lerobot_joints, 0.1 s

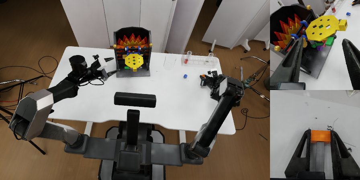R joints -23 141 -54 -56 34 -18, 502 -449 15, 88 23 -42, 26 -97 0, 28. L joints -22 83 -46 -24 -27 27, 307 121 315, 63 -76 -18, -75 -54 -38, 58. Camera -163 -15 902, 50 3 -87, 8 -100 1
{"right_j1.pos": -23.1, "right_j2.pos": 141.1, "right_j3.pos": -53.9, "right_j4.pos": -56.4, "right_j5.pos": 34.0, "right_j6.pos": -18.4, "right_grip.pos": 30, "left_j1.pos": -22.0, "left_j2.pos": 82.5, "left_j3.pos": -46.1, "left_j4.pos": -24.1, "left_j5.pos": -27.2, "left_j6.pos": 27.4, "left_grip.pos": 61}

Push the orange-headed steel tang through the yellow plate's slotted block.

{"right_j1.pos": -22.9, "right_j2.pos": 140.6, "right_j3.pos": -53.7, "right_j4.pos": -56.3, "right_j5.pos": 33.7, "right_j6.pos": -18.3, "right_grip.pos": 0, "left_j1.pos": -22.0, "left_j2.pos": 82.5, "left_j3.pos": -46.1, "left_j4.pos": -24.1, "left_j5.pos": -27.2, "left_j6.pos": 27.4, "left_grip.pos": 62}
